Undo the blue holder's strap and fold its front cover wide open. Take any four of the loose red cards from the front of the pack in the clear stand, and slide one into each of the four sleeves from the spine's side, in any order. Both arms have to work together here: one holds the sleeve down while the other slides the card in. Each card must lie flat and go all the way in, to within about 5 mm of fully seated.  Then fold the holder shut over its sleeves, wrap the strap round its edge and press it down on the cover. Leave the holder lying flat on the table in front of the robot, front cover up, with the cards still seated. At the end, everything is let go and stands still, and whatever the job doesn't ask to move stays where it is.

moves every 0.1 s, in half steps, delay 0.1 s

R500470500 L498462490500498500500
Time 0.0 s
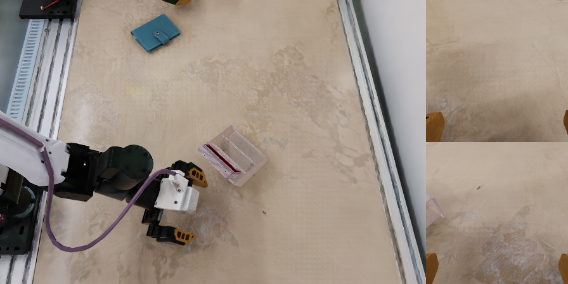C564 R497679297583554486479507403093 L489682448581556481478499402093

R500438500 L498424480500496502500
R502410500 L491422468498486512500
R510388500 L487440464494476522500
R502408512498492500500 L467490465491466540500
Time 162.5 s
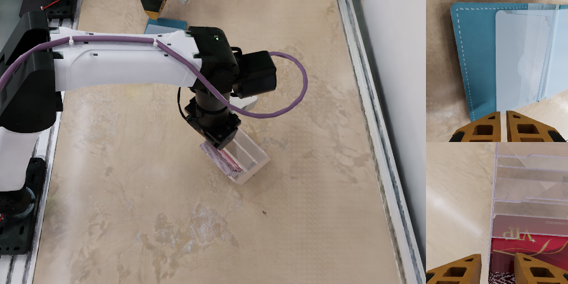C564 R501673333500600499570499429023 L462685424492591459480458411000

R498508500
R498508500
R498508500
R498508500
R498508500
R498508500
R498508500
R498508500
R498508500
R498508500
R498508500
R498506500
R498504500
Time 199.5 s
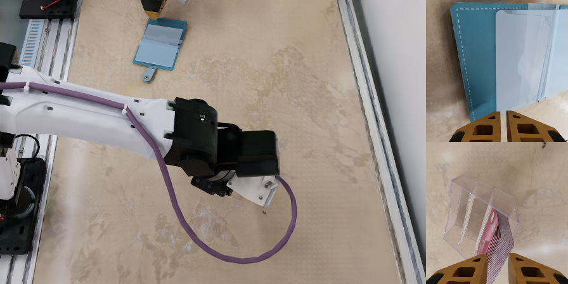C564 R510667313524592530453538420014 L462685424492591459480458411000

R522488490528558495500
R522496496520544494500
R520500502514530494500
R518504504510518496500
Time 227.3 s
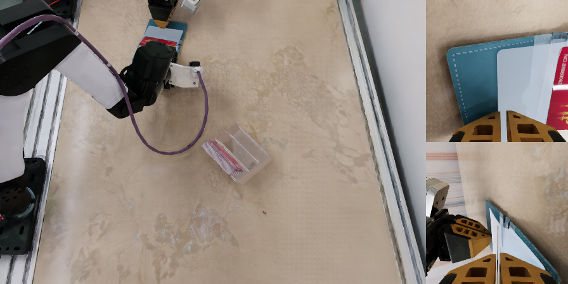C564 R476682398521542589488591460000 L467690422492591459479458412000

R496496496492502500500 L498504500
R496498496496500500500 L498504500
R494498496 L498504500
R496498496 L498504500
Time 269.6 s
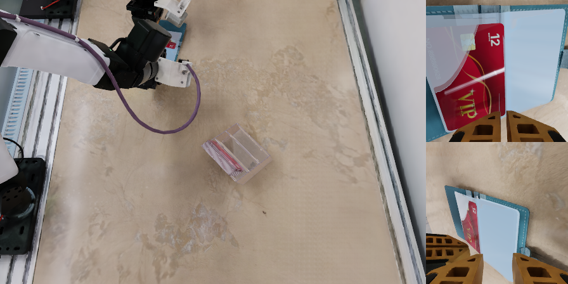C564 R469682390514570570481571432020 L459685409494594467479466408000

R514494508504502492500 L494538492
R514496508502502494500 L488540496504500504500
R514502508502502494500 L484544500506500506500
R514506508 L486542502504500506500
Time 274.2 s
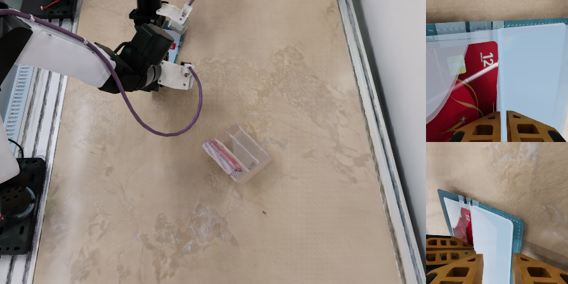C564 R470685391514570570482572433020 L461689406495593465479465409000

R510484514 L490512508504500504500
R506486510502502498500 L490512508504502504500
R506486510 L490512508504500504500
R506486510 L490512508504500504500
R506486510 L490512508504500504500
R506486510 L492512508504500504500
R506486510 L490512508504500504500
R508488508 L490512510504500504500
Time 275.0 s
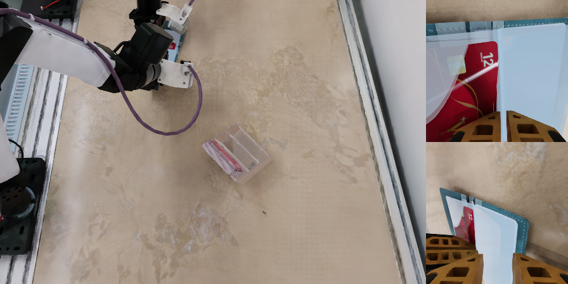C564 R470685392514569571483572433020 L461689406495593465479465409000

R506490504 L490512510506500504500
R504494500 L490512508506500504500
R502498498 L490512508504500504500
R502498498 L490512508
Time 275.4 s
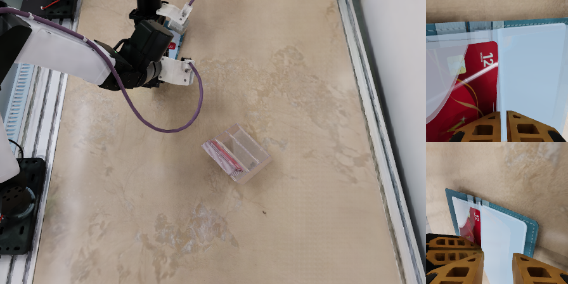C564 R470684393515569571484573433020 L461689406495593465479465409000

R502498498 L490512508
R502498498 L490512508504500504500
L490512508504500504500
R502496498 L490512508504500504500
L490512508504500504500
L490512508504500504500
L490512510504500504500
L490512508504500504500
L490512508504500504500
L490512510504500504500
R502498504 L492512510506500504500
R504498510496502502500 L490512510506500504500
R506498518 L490512508504500504500
R504500522 L490512508
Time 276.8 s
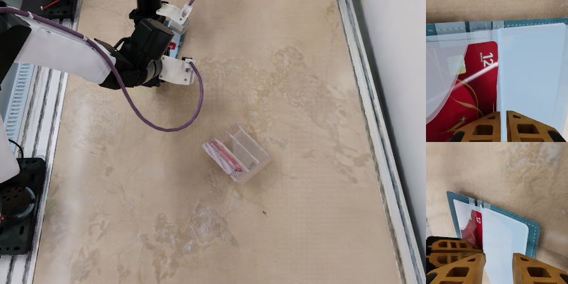C564 R471683394516569571483573434020 L460689406495593465479465409000

R500500516498500502500 L490512508
R498500512 L490512508504500504500
R498500510 L492500510
R500496510 L492490510504502504500
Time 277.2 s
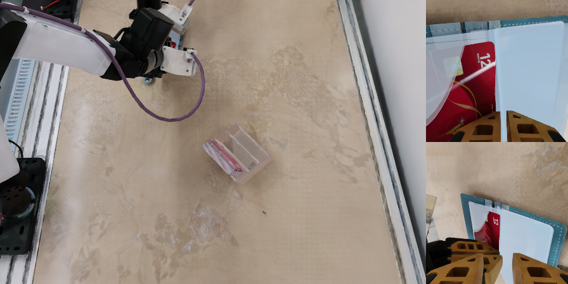C564 R472680397517568572484574434020 L460690406495593465479464409000

R498498512 L492470514
R498500514 L492450516
R498506516494500504500 L501438534496502504500
R500510520494500504500 L515428544486502500500
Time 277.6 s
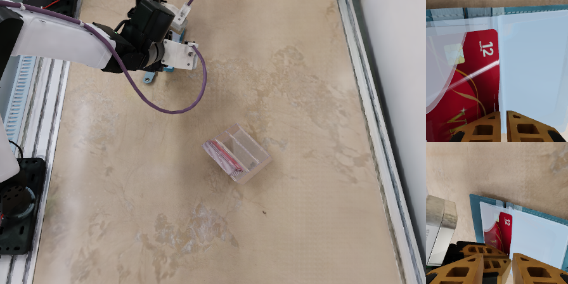C564 R473677399517568572484574434020 L459689407492594467479466408000

R500514522494500506500 L529432561478500500500
R502520522494500506500 L527440560472504501500
R502526520492502508500 L523450554468506501500
R504528522492502508500 L517458546468508501500
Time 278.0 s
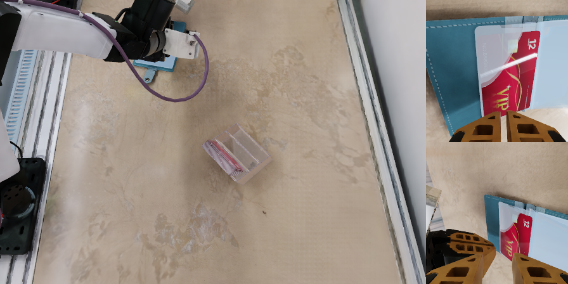C564 R474674404517567572485574435020 L463684419491592462483461409000

R506528524492502506500 L513466538468510503500
R507530528492500506500 L513472534470510503500
R507536528492500506500 L508472516476508502500
R507540528492500506500 L502470500480506500500
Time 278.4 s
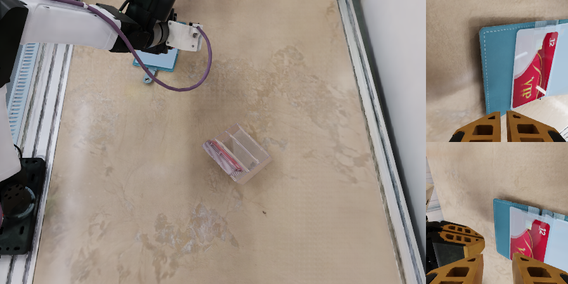C564 R476673409517567572484574435020 L466683428489588454483453414000

R509542528496500504500 L498470488484506498500
R511542530498500502500 L500470488486504498500
R510538522 L504472490488502498500
R510538524 L504478484488498498500
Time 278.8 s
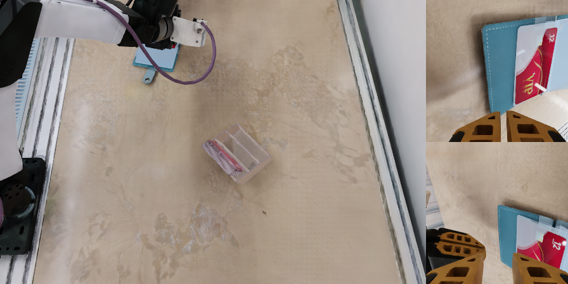C564 R477675413517568572484573434020 L466682428487587452481450415000

R510536524 L504484480488498498500
R510534522 L504486478488496498500
R508534520 L504490476490496498500
R508534518 L502494474490496498500
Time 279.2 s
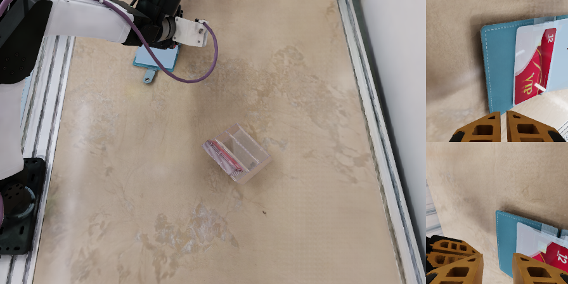C564 R478678415516568571483573434020 L466682428488587452481450415000

R510534520 L499496470490498498500
R510536518 L499496472490496500500
R508530516 L500492476488496500500
R506526512 L502490482488496498500
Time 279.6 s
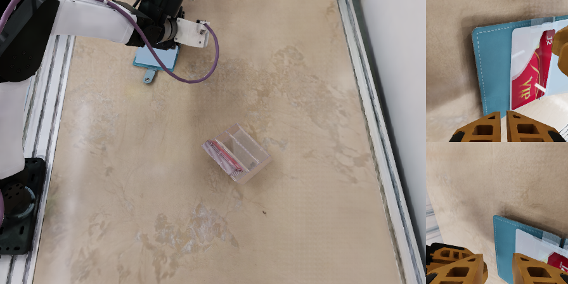C564 R479680416516569571483573434020 L465684426488587452481450415000

R502522508 L502486488490498498500
R498522504500498500500 L502484490492498498500
R498522504 L502482490492498498500
R496524502 L502482490492498498500
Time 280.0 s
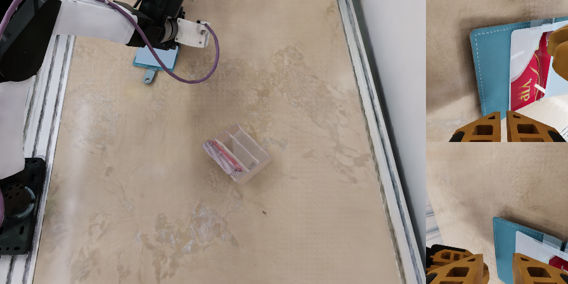C564 R479680417516568571483573434020 L465684426488587452481450415000

R498524502 L502482490492498498500
R496524502 L502482490492498498500
R496524504 L502482490492498498500
R496524502 L502482490492498498500
R498524502 L502482490492498498500
R498524502 L502484492494498498500
R496524502 L502486494
R498524502 L502488496
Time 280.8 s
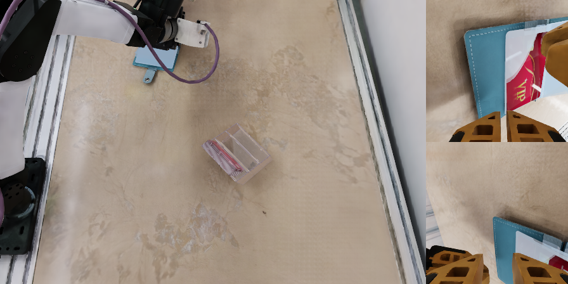C564 R479680417516568571483573434020 L465683425488586450481448417000

R498524502 L502488498
R498524502 L502488498
R496524502 L502488500
R496524502 L502490500
R498524502 L502490500
R496524502 L502490500
R496524502 L502490500
R496524502 L502490500
R496524502 L502490500
R496524502 L500494500
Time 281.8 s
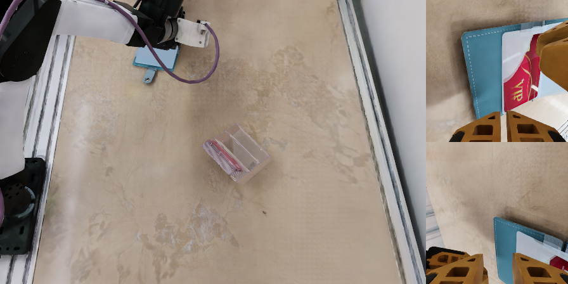C564 R479680417516568571483573434020 L466682424489585449481448417000

R496522500
R498514500
R498506500
R498504498
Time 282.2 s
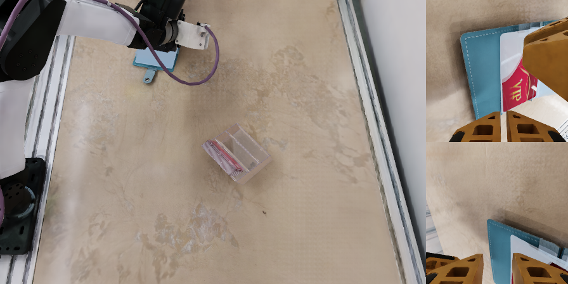C564 R479683417516569571483573434020 L466682424490585449481448417000

R498504498
R488492480498498502500
R479480464498496504500
R473472440500496502500 L494504486506500498500
R475452426506496496500 L491510470512500496500
R477442418508496492500 L487516458518500494500
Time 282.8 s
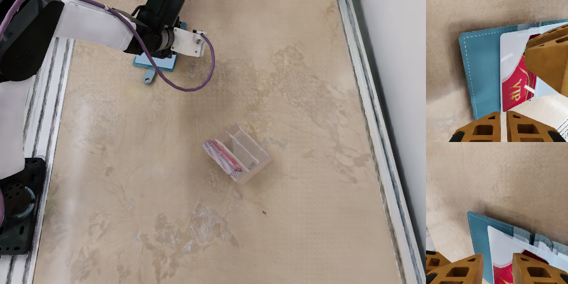C564 R475685412514571569481570431020 L465682423489585449481448417000

R483448420510496492500 L489524460520498492500
R487458438510494492500 L500526476520496492500
R487472448510492494500 L504526478522494490500
R489478458510492494500 L508526476522494488500
